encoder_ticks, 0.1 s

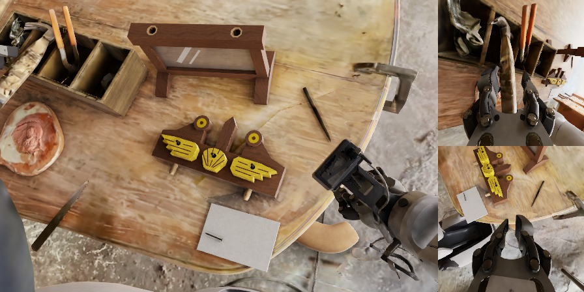R joints 0 -12 -23 -121 -25 -11 16, 363 -150 148, 36 68 -64, 88 -47 0, 14. L joints 11 -22 -3 -40 -29 -25 -60, 487 594 174, 46 -29 -84, 15 -90 40, 45. Camera 179 -161 851, 26 30 -92, 27 -94 -23
2053,1908,1790,669,1762,1919,2228,14,2169,1794,2009,1598,1723,1763,1367,45

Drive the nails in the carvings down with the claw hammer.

2053,1908,1790,669,1762,1919,2228,14,2173,1777,2012,1625,1717,1768,1355,45
